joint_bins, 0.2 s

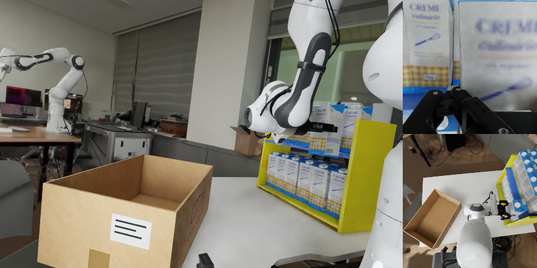R joints 4 14 -10 -134 -93 96 -35, 471 -311 380, 1 -100 -1, -100 -1 4, 68. Camera -176 382 359, 96 -29 -7, -28 -95 12

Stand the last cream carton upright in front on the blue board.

127 127 126 126 121 130 130 88
